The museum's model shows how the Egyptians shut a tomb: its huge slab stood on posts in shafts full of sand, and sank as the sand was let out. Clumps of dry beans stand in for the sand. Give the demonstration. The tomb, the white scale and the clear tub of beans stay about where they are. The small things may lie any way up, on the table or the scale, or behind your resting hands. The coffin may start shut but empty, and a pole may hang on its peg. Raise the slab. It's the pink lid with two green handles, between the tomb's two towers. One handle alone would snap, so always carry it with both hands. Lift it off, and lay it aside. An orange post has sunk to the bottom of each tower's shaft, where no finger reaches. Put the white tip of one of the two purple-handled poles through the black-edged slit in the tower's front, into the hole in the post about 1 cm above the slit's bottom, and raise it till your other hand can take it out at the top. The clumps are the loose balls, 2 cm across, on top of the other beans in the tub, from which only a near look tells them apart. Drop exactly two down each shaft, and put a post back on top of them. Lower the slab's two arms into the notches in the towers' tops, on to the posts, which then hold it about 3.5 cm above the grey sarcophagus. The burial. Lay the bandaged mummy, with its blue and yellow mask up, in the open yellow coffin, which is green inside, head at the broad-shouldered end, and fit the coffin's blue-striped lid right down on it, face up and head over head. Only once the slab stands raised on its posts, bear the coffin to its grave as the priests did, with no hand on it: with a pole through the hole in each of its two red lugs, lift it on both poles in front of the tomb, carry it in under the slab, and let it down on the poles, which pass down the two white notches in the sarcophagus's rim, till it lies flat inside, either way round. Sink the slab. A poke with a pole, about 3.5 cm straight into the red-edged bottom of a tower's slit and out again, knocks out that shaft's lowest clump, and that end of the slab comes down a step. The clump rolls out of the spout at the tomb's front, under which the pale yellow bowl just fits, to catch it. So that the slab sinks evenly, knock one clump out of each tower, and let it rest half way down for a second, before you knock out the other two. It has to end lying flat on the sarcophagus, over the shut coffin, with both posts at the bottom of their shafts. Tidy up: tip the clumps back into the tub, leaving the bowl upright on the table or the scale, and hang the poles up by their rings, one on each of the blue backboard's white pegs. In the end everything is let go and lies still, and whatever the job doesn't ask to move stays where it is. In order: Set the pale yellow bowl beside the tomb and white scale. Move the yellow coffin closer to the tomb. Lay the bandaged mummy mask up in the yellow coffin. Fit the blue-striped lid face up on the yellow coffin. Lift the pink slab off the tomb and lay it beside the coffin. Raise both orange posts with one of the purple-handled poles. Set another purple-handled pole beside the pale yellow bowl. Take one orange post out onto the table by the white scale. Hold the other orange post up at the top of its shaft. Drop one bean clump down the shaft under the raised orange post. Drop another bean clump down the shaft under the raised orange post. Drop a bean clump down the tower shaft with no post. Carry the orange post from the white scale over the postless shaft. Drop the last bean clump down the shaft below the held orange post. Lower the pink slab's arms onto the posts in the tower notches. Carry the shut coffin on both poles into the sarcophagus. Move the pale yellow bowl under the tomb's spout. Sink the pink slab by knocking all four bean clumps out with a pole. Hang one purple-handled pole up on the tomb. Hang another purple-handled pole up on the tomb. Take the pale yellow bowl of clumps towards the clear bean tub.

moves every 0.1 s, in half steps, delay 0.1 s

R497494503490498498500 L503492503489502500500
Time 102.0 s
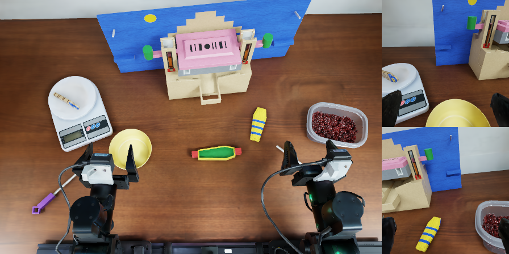C570 R566682304494511599599511504094 L446684303502513599600500498095

R493486506478496495500 L505486504480502502500
R488460512455492488500 L511458509457504504500
R481422520447486482500 L515416515446506505500
R476404527439482479500 L521392522439508507500
R472402530438480478500 L521390528436508508500
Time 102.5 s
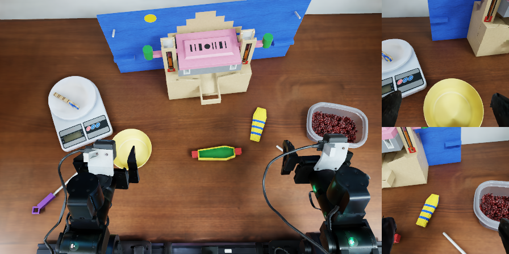C570 R565680304493553585600505505094 L449683302505553585600499495095

R473406532441480480500 L518396529442508508500
R476410536448482480500 L517402533447506508500
R482426532464488483500 L514420530465504507500
R488440528479492487500 L512436529481504505500
R497458518497496492500 L506458518494502504500
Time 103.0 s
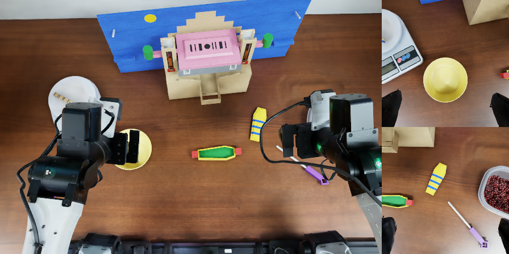C570 R560668308492586551599499517094 L452670305505586551599500489095

R500468515504498495500 L502464516
R501476509505498498500 L499472513506500500500
R499476508505500498500 L500476511
R500478506507500499500 L500476511506500500500
R500480506507500499500 L500476511506500500500
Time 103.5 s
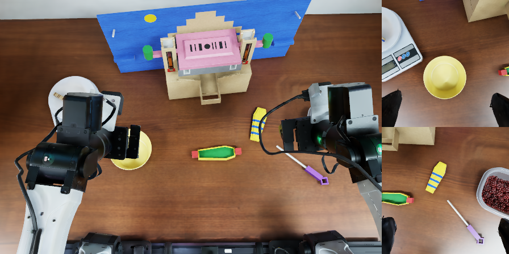C570 R560667309493586550598498518094 L452668306506586550599500489095

R500484506 L499482508
R500486504 L500490504
R501492503 L499496502
R500496500
hold
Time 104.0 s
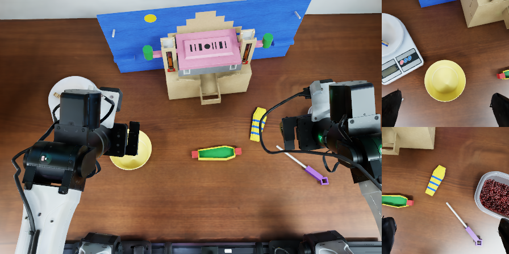C570 R560665310494585552598497517094 L452666307505585553599500489095

hold
L501524487501524509465
L499548476499548517465
L502578460497576527484
L503594451496594531500
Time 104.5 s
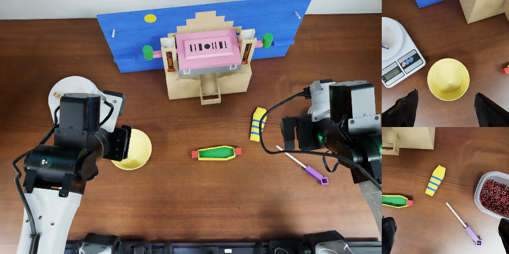C570 R560665310494585552598497517094 L451670305506586551596508474060

L509600447496606531500
L512600446498612532500
L513598447500616530500
L513598447500618530500
L516592461501598524500
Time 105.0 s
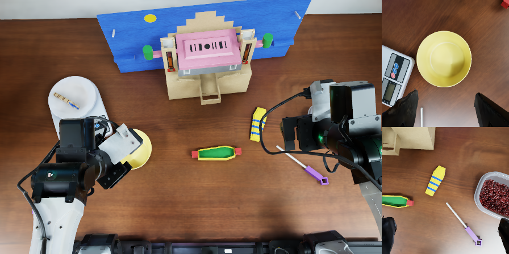C570 R560665310494585552598497518094 L450689296516591538559522422060

L519586475502578516500
L520570489501550507500
L519560491497530501500
L517540490497516497500
L517530485496510494500
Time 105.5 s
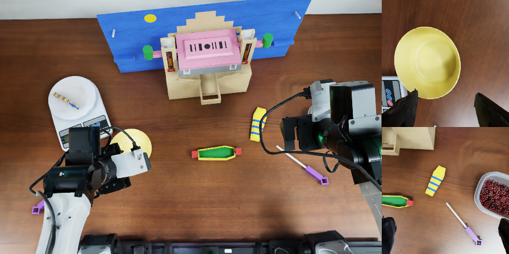C570 R560665310494585552598497518094 L451698296518592535531528409060

L515522485496508494500
L514522486496506494500
L514520486494506493500
L514520486494506493500
L512516488496504494500
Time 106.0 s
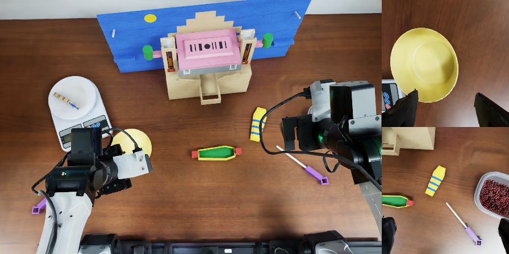C570 R560665310494585552598497518094 L452700295520592533529527408060

L509510493498504495500
L506504496
hold
hold
hold
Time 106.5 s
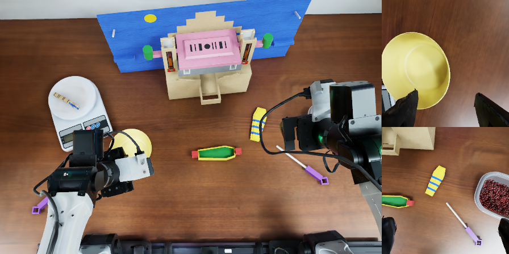C570 R560665310494585552598497518094 L453702294523592532527525407060

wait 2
L500510504
L503520508
L511546511
L515566511
L514568508493496501500
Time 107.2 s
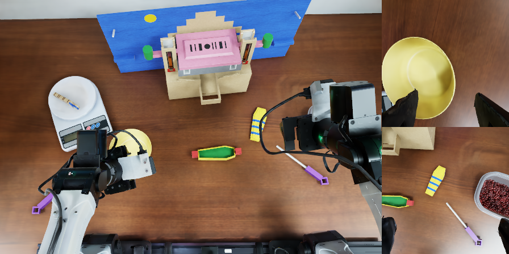C570 R560665310494585552598497518094 L454706297524591535525529408060

L509562504493494501500
L503542503495492502500
L497530501494492504500
L493516501496492505500
L491510501496492505500
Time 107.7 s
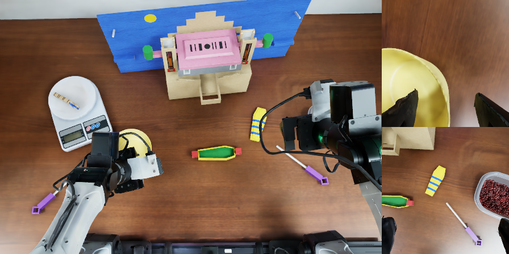C570 R560665310494585552598497518094 L458716299525591533526527407060

L492506499496494505500
L492506499498494506500
L492506499498494504500
L492504499498494504500
L493502501
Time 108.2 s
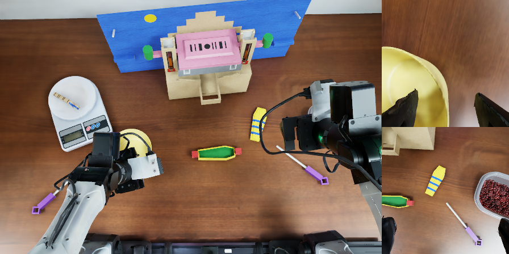C570 R560665310494585552598497518094 L457716298524591533527526407060

L495502502
hold
hold
hold
hold
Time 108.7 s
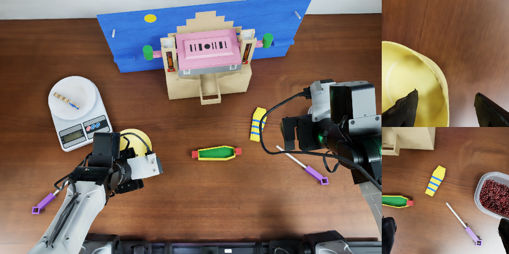C570 R560665310494585552598497518094 L456716298522592533528526408060

L500498500500500500460
L500498500500500500460
L500498500500500500460
L500498500500500500479
L500498500500502500495
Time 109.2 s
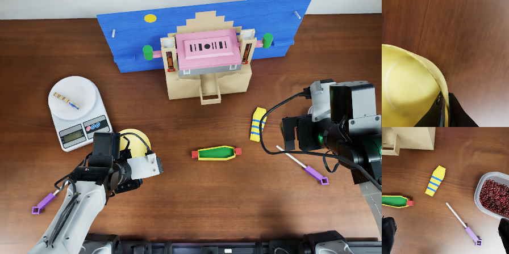C570 R560665310494585552598497518094 L456716298522592533528526408005

hold
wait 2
L502488501
L502478501
L502450505
L502426512
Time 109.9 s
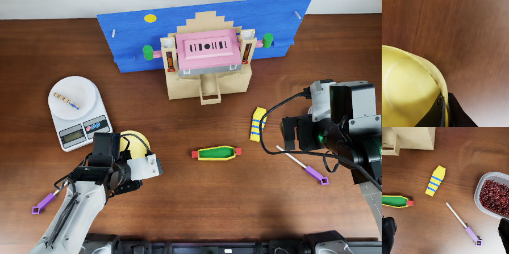C570 R560665310494585552598497518094 L456716295522594527528521406005

L502408531513502499497
L503406540514504497497
L498440584512518498497
L495470626512534498497
L491494652510546498497
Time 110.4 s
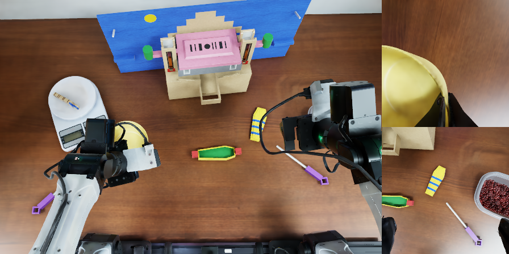C570 R560665310494585552598497518094 L456704306523593528522523405005

L490506654508554497497
L493500640513550495497
L497504620515546495497
L501514570512532496497
L502524538510520496497
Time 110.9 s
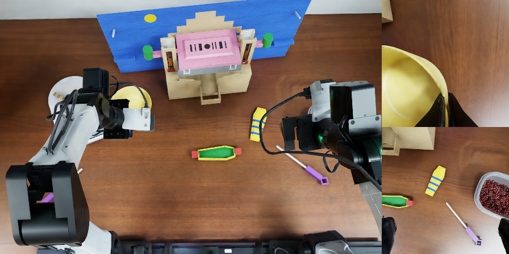C570 R560665310494585552598497518094 L454709329529593521499522402005

L502526520509510495497
L502532512504504495497
L501534498
L501532492
L500520494
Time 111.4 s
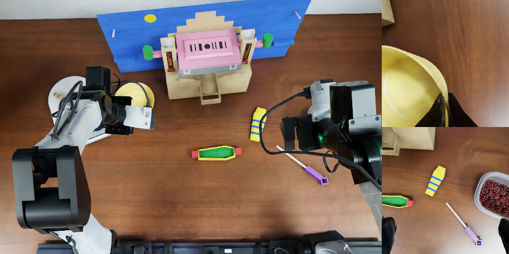C570 R560665310494585552598497518094 L454714333531592523493526404005

L502512496
L501510498
L501508498
L501508498
L501508498
L500508496
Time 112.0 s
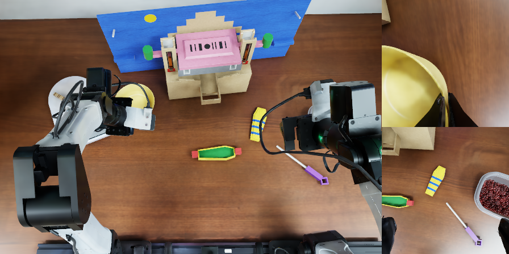C570 R560665310494585552598497518094 L454715333531592523493526404005

L500506496
hold
hold
hold
hold
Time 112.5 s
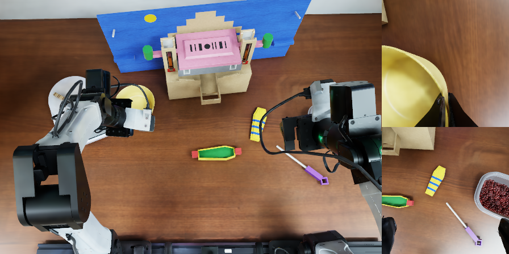C570 R560665310494585552598497518094 L454716332533592522493526404005

hold
R476522501494476493488 L500500500500500500527
R451542499488452486488 L500500500500500500527
R425568499481426477493 L500500500500500500517
R409586499477410473500
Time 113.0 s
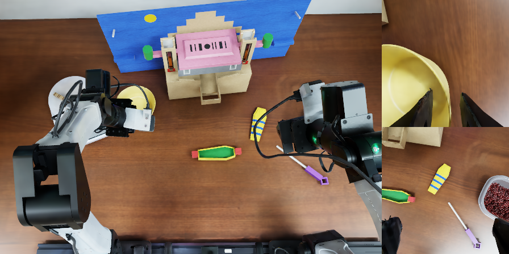C570 R554669310489588547593492536082 L454716332533592522493526404030

R401590498477402471500
R400590495477398471500
R403588494477396471500 L495488502
R402584496479394472500 L492476503
R398572505482392475500 L483448504
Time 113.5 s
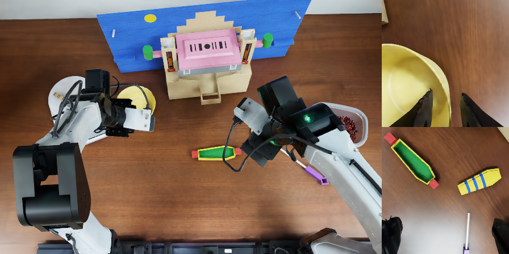C570 R537687309486597522555489583082 L454716332533592522494525403030

R396564511483392478500 L478418510
R416564508485410483500 L461396525511502505540
R435566505488430486500 L451384529514502508540
R463552506494458493500 L417400554509504521536
R478536510499476497500 L386422576501506533518
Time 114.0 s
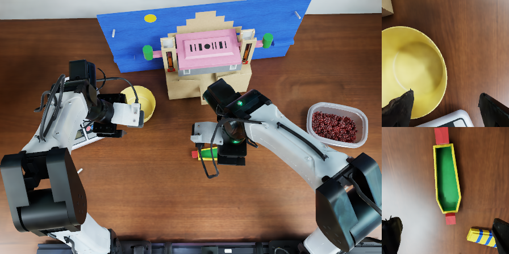C570 R519705309494600501496499600082 L446703331532594516494518402078

R488516512502490501500 L362448592495508543509
R495510507 L352474585486508548500
R498510504 L347476581485510552500
R498510504 L345468580487510553500
R498510504 L371484565491508546500
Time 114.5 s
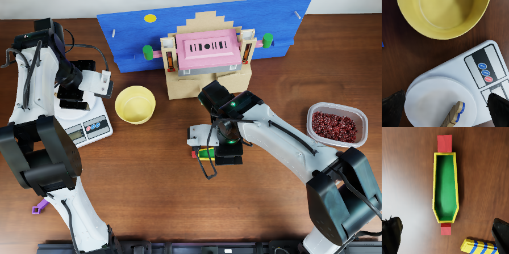C570 R518706310492600502492497600082 L422697347513599506489507401087

R498508504 L397504550495508539500
R498502504 L437516521495506528500
R496498505 L464518509497504518500
R496496505 L478506502499502513500
R496496505 L484502498498502510500
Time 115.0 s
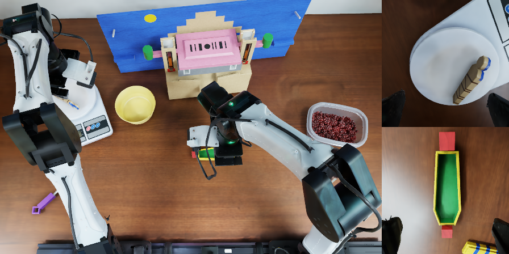C570 R518707310494600501491499600082 L408699355498600502485502401087

R498496506 L487500495496500509500
R498496504 L489498495497500507500
L489498495497500507500
L489498495497500507500
L491498496498500506500
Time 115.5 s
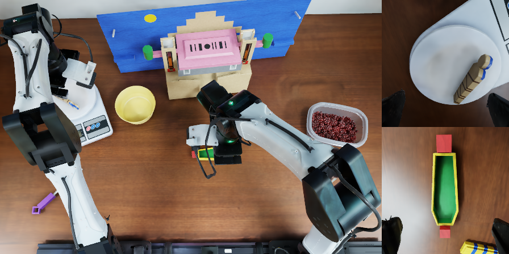C570 R518707310493600502491498600082 L408699355497600502484501401087

L494498498
hold
hold
hold
hold
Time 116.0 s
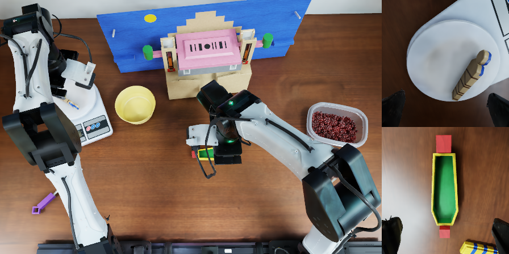C570 R518707310493600502491498600082 L407699355494600501484500401087

hold
L501496503
L499496502
hold
hold
hold
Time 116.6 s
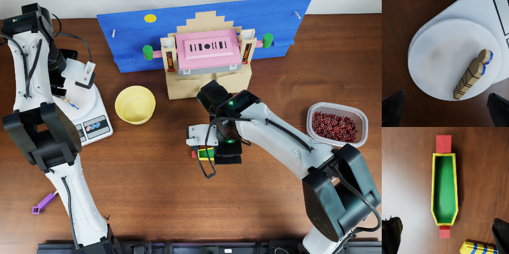C570 R518707310493600502491498600082 L406699355494600502484501401087

hold
R498512499 L500508496500500500508
R496524498 L500516494500500500507
R494548498 L499534487
R496570490 L499540482
R502578479493500495500 L501528483
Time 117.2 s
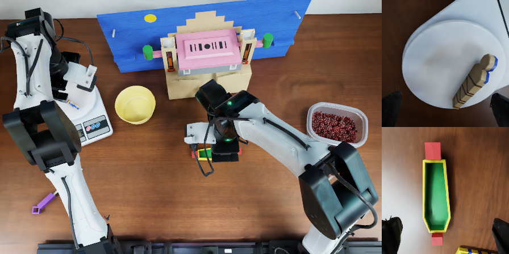C570 R516709313491599505491494599082 L406705355495600500484499401094

R507572473492500494500 L501508487
R507552477493500495500 L500488496506500502500
R507538477493500495500 L501480498507500503500
R507526479495500496500 L501476498507500503500
R508520480494502498500 L501476498506500502500
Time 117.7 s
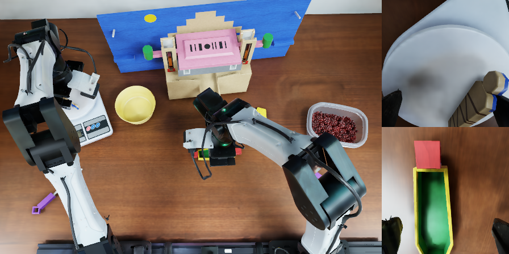C570 R515719313491600503490496599082 L406712353496600497484497401094

R508518480494502498500 L501472498506500502500
R508516480494502498500 L501472498507500503500
R510516480494502498500 L500472500507500503500
R510516480494502498500 L501472498506500502500
R506512485 L500474500506500502500
R501506492 L501486498
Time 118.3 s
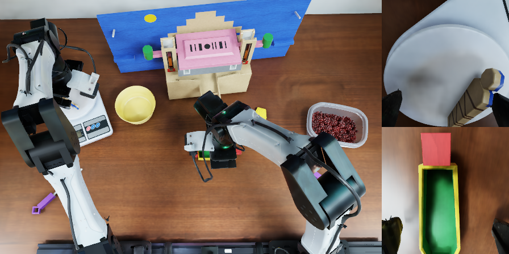C570 R516721311493600502490498599082 L406709353495600500484499401094

R498502495 L502496496
R500502496
L500504500
hold
hold
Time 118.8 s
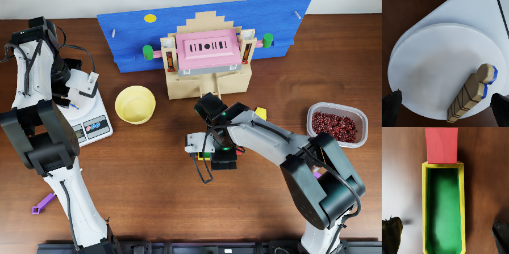C570 R516721310493600501491498600082 L406708353494600500484499401094

hold
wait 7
R500498500501500498460 L500502500500500500476
R500498500501500498460 L500504500500500500476
R500498500500500500460 L500502500500500500488
R501498503501500498460
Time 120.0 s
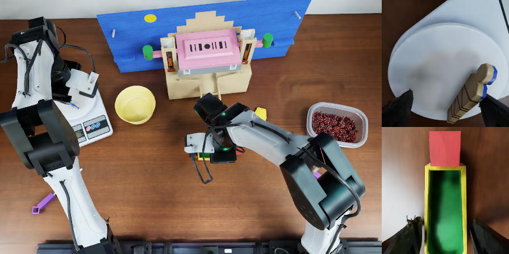C570 R516721310493600501491499600041 L406708353494600500484500401071

R500498504503500499463
R500498504503500499463
R500500504501500498463
R501490503 L500500500500500500486
R500480504 L500500500500500500486
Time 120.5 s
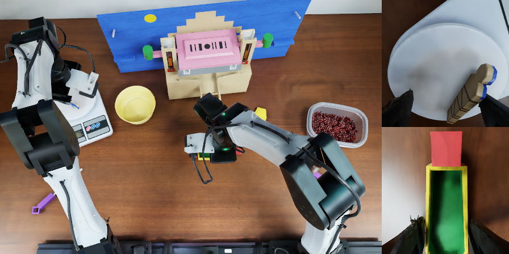C570 R516721310492600501491499600038 L406708353494600500484500401067

R498456506 L500500500500500500493
R496432509
R480422533508502506490
R466420555511502509490
R447444591511506509490 L500500500500500500486
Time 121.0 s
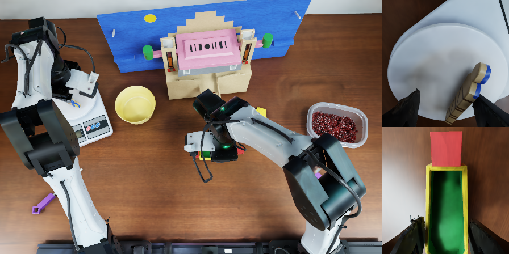C570 R515714311494600499491501600038 L406708353494600500484500401057

R436476616508508506490 L500500500500500500486
R455518587501508503490 L500500500500500500493
R485538546498506499490
R504532521
R503526519
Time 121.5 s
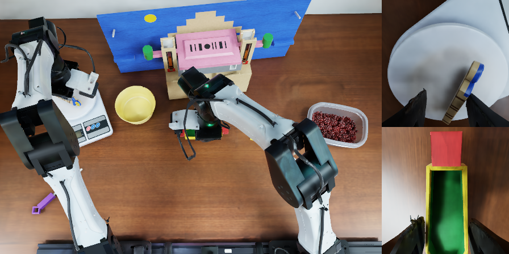C570 R506715323493600501492499600038 L406708353494600500484500401043

R505530515
R510540506
R515540500494504498490
R515534500494504498490
R514522502496504498490
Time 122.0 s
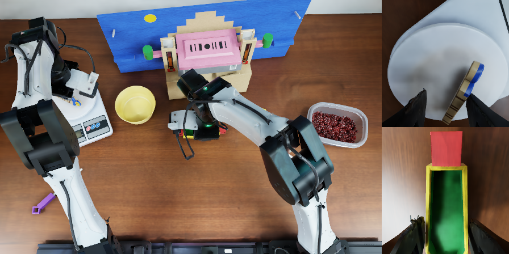C570 R505719325492600503493497600038 L406708353494600500484500401043

R514514502
R514512502
R514512504
R512510503
R510510502
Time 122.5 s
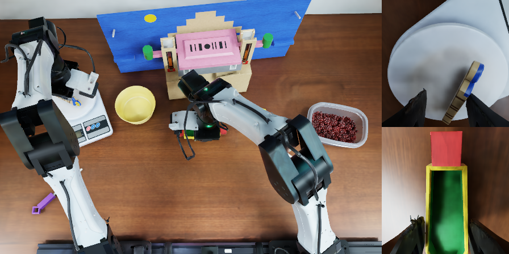C570 R506720325492600503493497600038 L406708353494600500484500401043

R505508498
R501504498
hold
hold
hold
R498500499500500500525 L500500500500500500485
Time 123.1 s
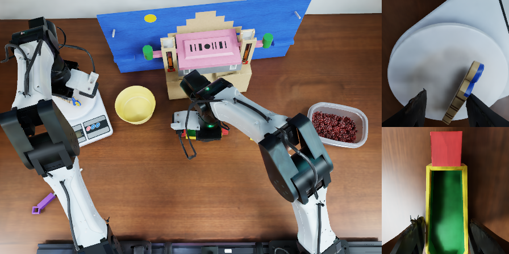C570 R507721325492600502494498600038 L406708353494600500484500401043

R498500499500500500525 L500500500500500500485
R500500500500500500521 L500500500500500500493
hold
hold
hold
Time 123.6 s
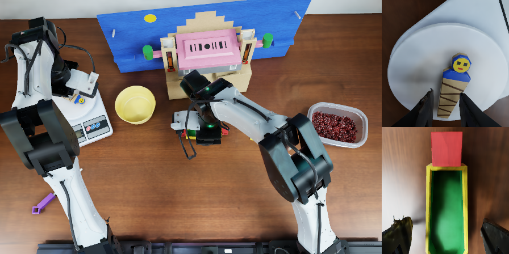C570 R507721325492600502494498600062 L406708353494600500484500401028

hold
R497488503
R493478506
R488450514 L500500500500500500536
R480422526 L500500500500500500536
R481404525507504505514 L500500500500500500518
R489400517507510505514
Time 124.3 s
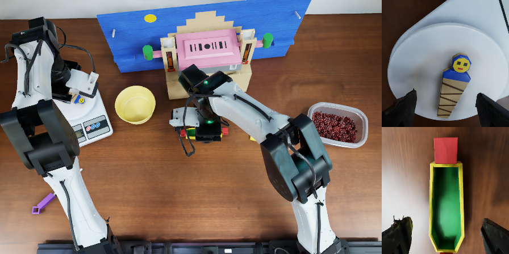C570 R506713327494600500495500600069 L406708353494600500484500401064

R515424491505540504507
R531438478508568506500
R553446466508592506500
R564450466509606504500
R574458473508612501500
